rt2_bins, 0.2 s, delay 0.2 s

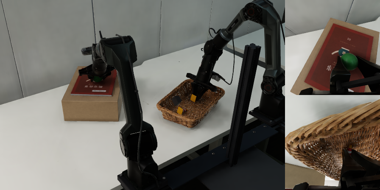R 266 -178 41, -1 33 -94, -100 -3 0, 15. L 522 169 132, 56 -15 -81, -26 -97 0, 44. Camera -592 705 805, 70 -48 -53, -57 -82 0

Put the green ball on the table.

0 137 129 145 116 103 152 255 97 128 140 126 124 123 180
